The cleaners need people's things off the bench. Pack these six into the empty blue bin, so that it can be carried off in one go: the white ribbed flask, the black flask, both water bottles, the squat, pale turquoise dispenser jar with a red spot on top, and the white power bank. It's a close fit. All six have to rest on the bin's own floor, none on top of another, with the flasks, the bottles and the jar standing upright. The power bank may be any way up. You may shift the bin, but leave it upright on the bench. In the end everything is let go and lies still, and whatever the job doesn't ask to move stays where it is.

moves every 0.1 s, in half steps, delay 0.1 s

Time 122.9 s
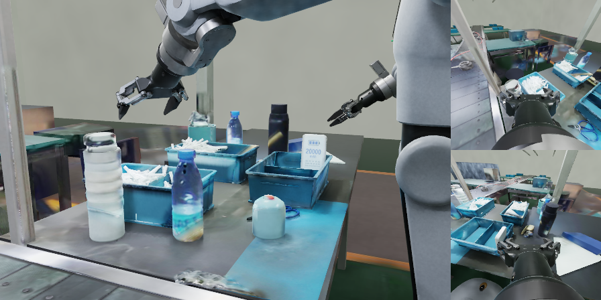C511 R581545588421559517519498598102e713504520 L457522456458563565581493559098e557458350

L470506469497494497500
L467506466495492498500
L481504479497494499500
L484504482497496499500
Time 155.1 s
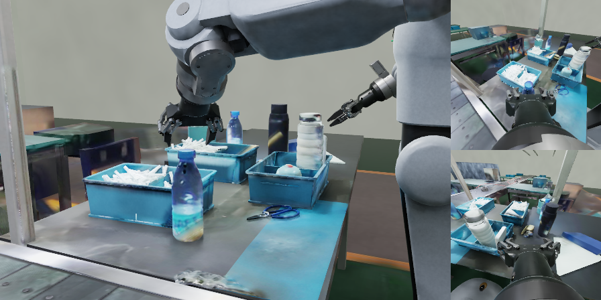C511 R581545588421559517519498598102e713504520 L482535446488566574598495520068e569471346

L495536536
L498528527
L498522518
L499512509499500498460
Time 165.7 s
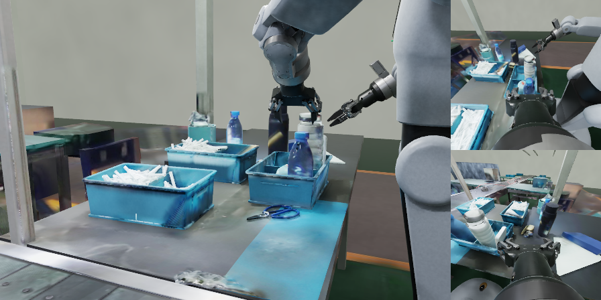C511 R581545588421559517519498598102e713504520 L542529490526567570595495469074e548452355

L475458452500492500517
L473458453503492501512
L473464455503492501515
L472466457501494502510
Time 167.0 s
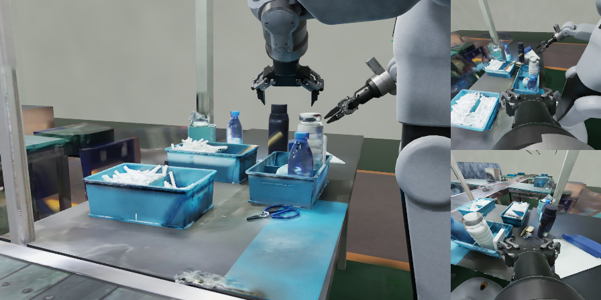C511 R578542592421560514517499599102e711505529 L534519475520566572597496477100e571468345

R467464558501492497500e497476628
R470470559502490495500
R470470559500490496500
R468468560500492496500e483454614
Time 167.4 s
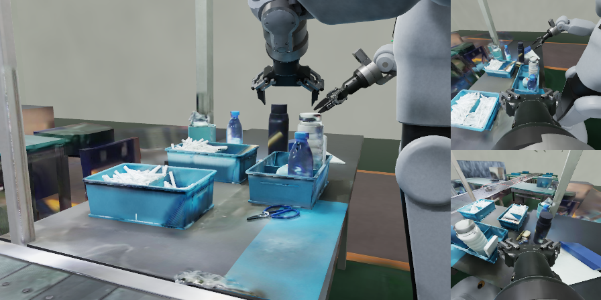C511 R572536602422562508510499599102e710503552 L534519475520566572597496477100e571468345

R469468562500492496500e485442609
R470474561500492496500
R472476559501494497500
R474480549501494497500e480442575
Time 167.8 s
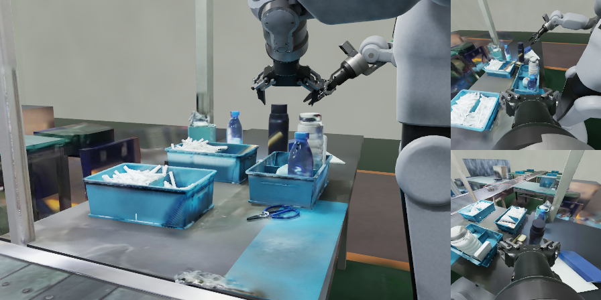C511 R566530613423564504504500600102e706494571 L534519475520566572597496477100e571468345

R478486537499494498500e487432565
R491496527
R494498522501498497500
R490496519e493456531
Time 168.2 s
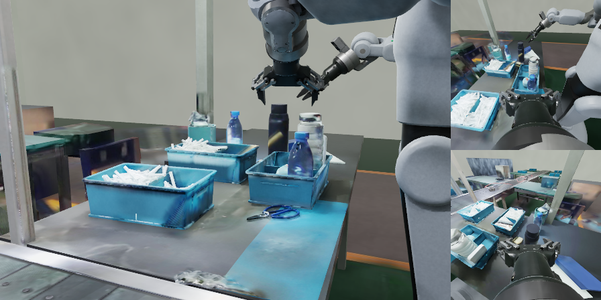C511 R562527619423564501501500600102e703485582 L534519475520566572597496477100e571468345

R490494519499498498500e492448533
R496498517
R495496515499498498500
R494496511e493468520
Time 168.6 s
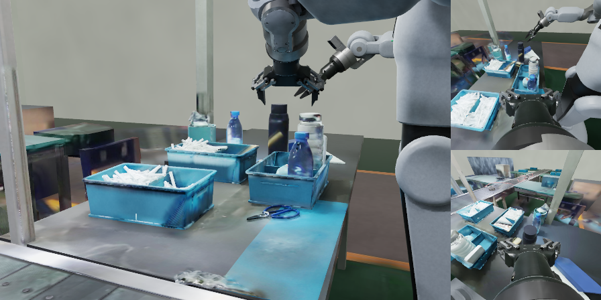C511 R560526622424565500500500600102e701478587 L534519475520566572597496477100e571468345

R493496514e493464520
R497500514501498497500
R496498512
R497496508
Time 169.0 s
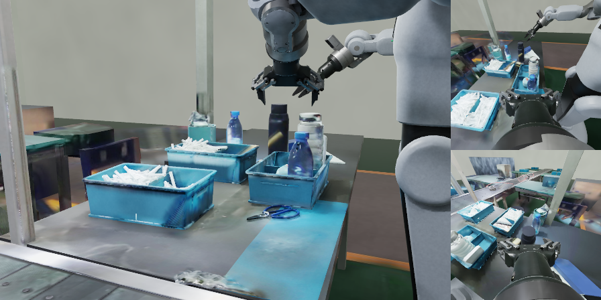C511 R559525624424565498499501600102e700473589 L534519475520566572597496477100e571468345

hold
Re499490503
Re499490503
hold
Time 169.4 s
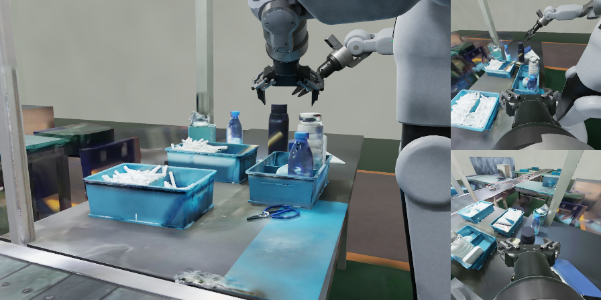C511 R559525624424565498498501600102e699472590 L534519475520566572597496477100e571468345

hold
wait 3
R486512501500500500493
R472524500500500500493
R464536497499498498487
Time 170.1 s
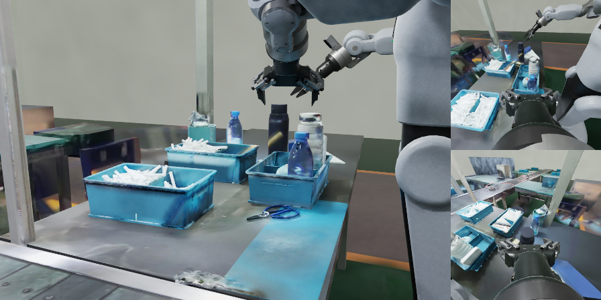C511 R556527625424565499499500600097e697470593 L534519475520566572597496477100e571468345

R461540498499498498491
R461540498499500498494
R464540497
R473530496e466466528
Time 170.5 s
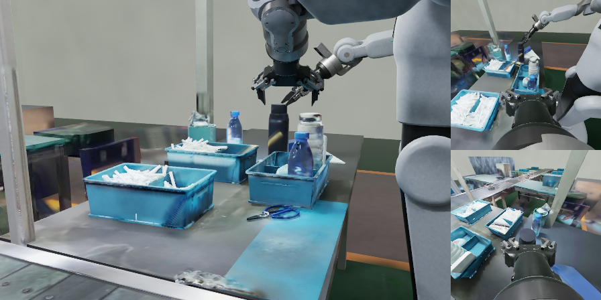C511 R548533625424565498499501600089e691466598 L534519475520566572597496477100e571468345

R480524499
R491516499502500499460
R500508500502500499460
R503506497499498498460
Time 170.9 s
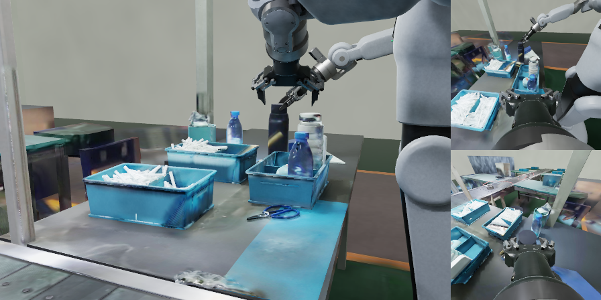C511 R545536625424565499499500600070e686461602 L534519475520566572597496477100e571468345

R503504497499498498460
R503504497499500498460
R503504497499500498460
R503504497500500500460
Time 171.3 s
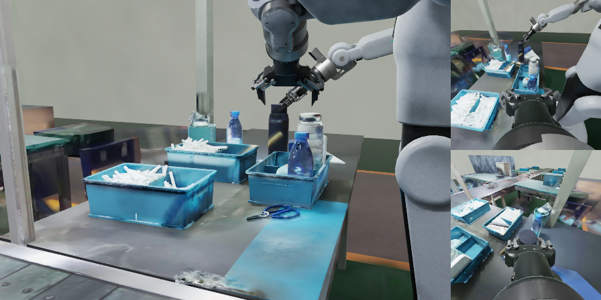C511 R545536625424565499498500600060e687462602 L534519475520566572597496477100e571468345

R503478497500498500490
R503452497500496500490
R496410495499492503490
R488376492500488506490
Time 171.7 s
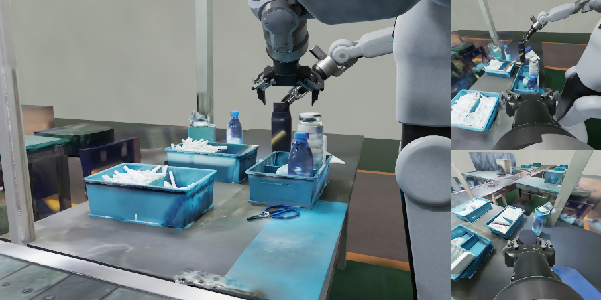C511 R547531624427568495495502600060e688462601 L534519475520566572597496477100e571468345

R484386476502480506490
R487410462502474506490
R490438448501470504490
R489450446501470504490
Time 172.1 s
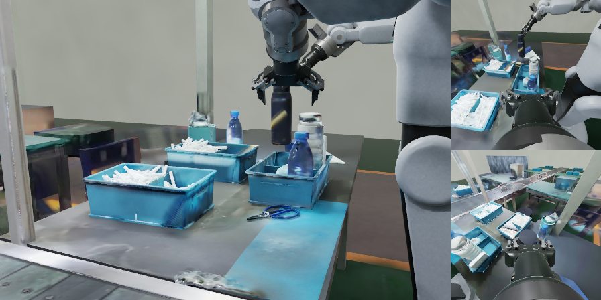C511 R546515617427567485481501598060e687463602 L534519475520566572597496477100e571468345

R489458446501472504490
R490462452501476504490
R492468462501480504490
R492478480501488502490
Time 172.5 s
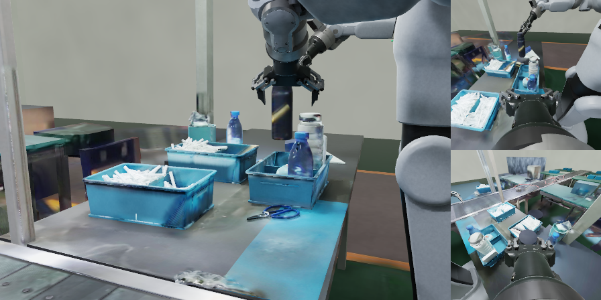C511 R545510606431566471463501593060e684461604 L534519475520566572597496477100e571468345

R494480485501492502490
R495478483501490504490
R494478479501490504490
R493480483501492502490
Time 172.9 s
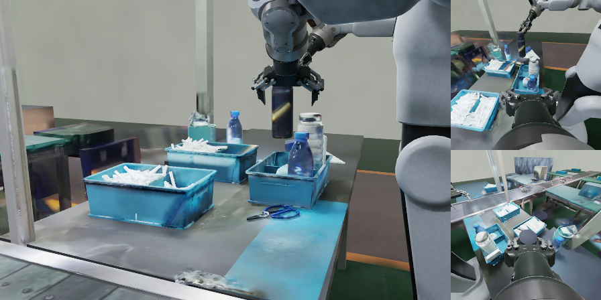C511 R545508603433566467457501590060e682459605 L534519475520566572597496477100e571468345

R494482485501492502490
R495482487501492504490
R496482489501494504490
R496482489501494502490
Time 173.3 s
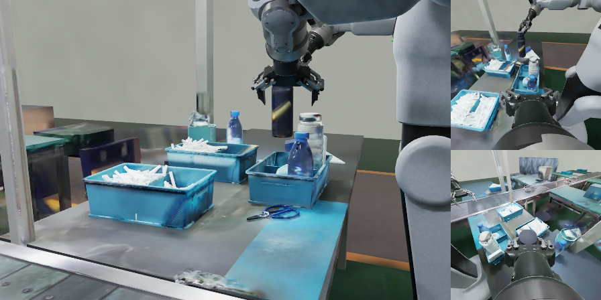C511 R545506600435566464452501588060e681458606 L534519475520566572597496477100e571468345

R496484489501494502490
R495486493
R496488500
R496488500
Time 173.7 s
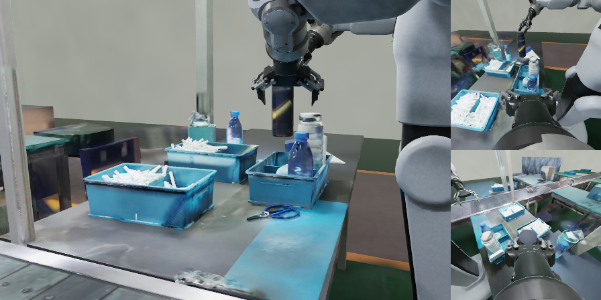C511 R545506598436567462450501587060e680458606 L534519475520566572597496477100e571468345

R496488500
R496488500
R496488500
R497490499
R499494498
hold
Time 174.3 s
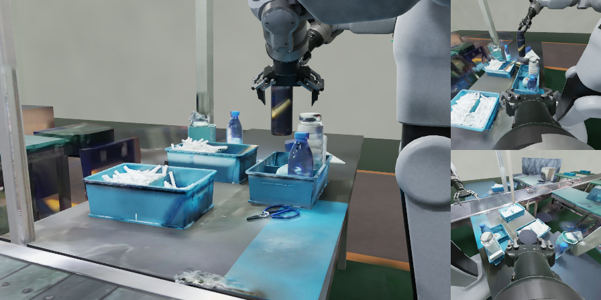C511 R544505598435566462450500587060e680457606 L534519475520566572597496477100e571468345

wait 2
R499498477498488501490
R498500456498474501490
R498504445500466500490
R498508445501464497490
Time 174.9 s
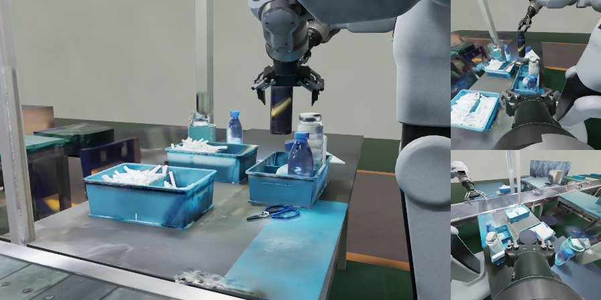C511 R544503592439565454439500580060e677455608 L534519475520566572597496477100e571468345

R498508447501464497490
R498508447499464498490
R500510451499464498490
R499510455501464497490
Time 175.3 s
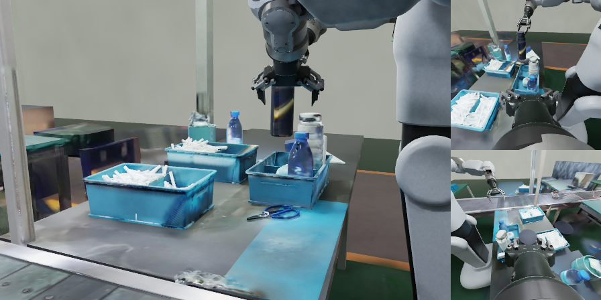C511 R544503579456565438418499558060e665448612 L534519475520566572597496477100e571468345

R500508451500470496490
R499508444499476496490
R502508435499480498490
R503508430499482498490
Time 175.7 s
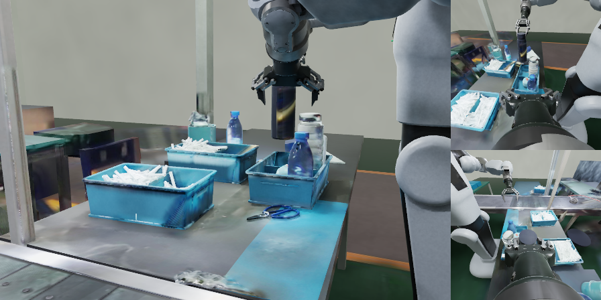C511 R544504569467565432410500543060e656443613 L534519475520566572597496477100e571468345

R505506427500478500490
R508508428500474500490
R507520441499480498490
R507532452499486498490
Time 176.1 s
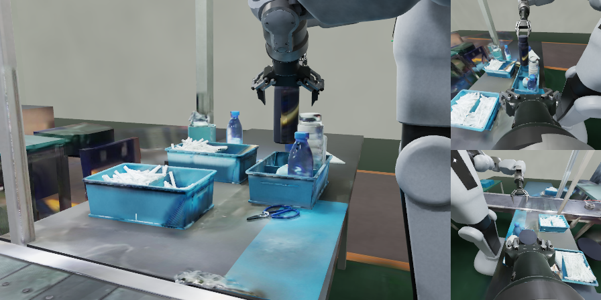C511 R546505554479565427404500527060e648441614 L534519475520566572597496477100e571468345

R503546475499494498490
R505554491e481496501
R504552500e485498500
R503542501
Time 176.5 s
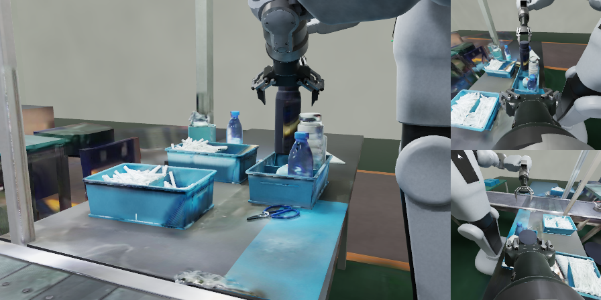C511 R546513551482565426403500524060e644441614 L534519475520566572597496477100e571468345

R501538502
R503542503
R501546502
R500550500
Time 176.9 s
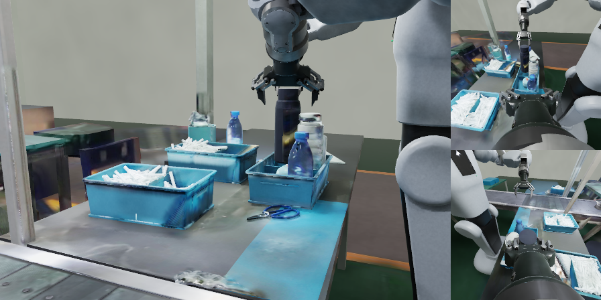C511 R546520551481565426403500524060e642442615 L534519475520566572597496477100e571468345

R502554499
R503550501
R503544501
R503528501
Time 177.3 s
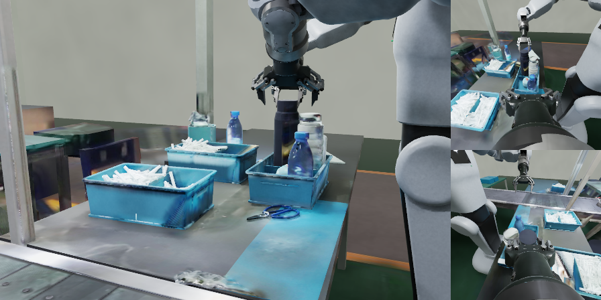C511 R545528551481565426403500524060e640443615 L534519475520566572597496477100e571468345

R504524500
R503524501
R503524501
R503522501
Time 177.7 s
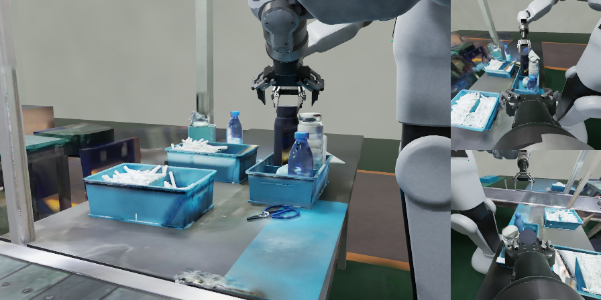C511 R545532551482565426403500524060e638444615 L534519475520566572597496477100e571468345

R502520499
R504520500
R504520500
R503520501
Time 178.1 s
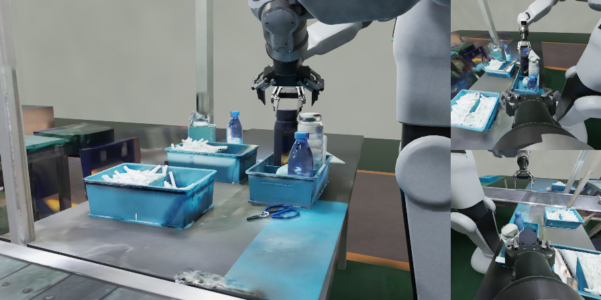C511 R545534551482565426403500524060e637445615 L534519475520566572597496477100e571468345

R503514501
R503508501
R504508500
R504508500
R503508501
R503508501
R504508500
R504508500
R503508501
R504508500
R504508500
R503508501
R503508501
R504508500
R505508502
R503508503
R503508501
R504508500
R504508500
R505508502
R505508502
R504508500
R504508500
R504508500
R505508502
R505510502
R504512500
R503510501502500499523
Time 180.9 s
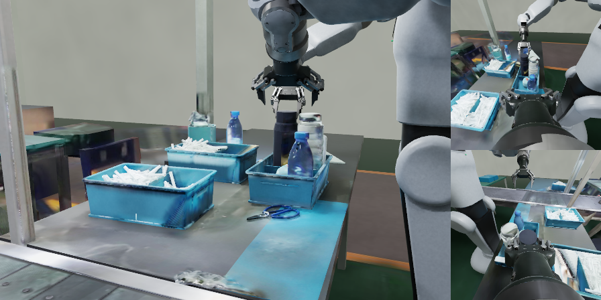C511 R545535550482565426403500524059e636445615 L534519475520566572597496477100e571468345

R503510503502500499523
R505510502501500497521
R507510502501500497507
R505510502
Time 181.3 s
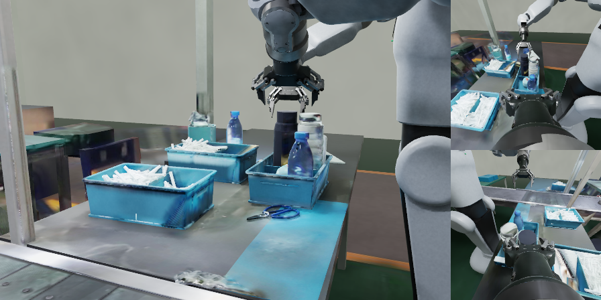C511 R545535550481565426403499524081e637445615 L534519475520566572597496477100e571468345

R505510502
R505510502
R505510502
R510492520
R512474536
R507456555
R503452563
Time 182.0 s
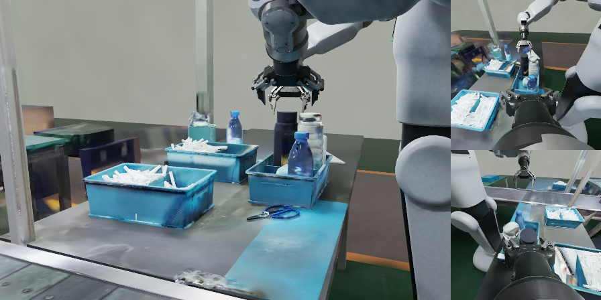C511 R547532554483566426403501523081e639444615 L534519475520566572597496477100e571468345

R491466570501512502500
R483480571501524502500
R482496569500528500500
R480502568500528500500
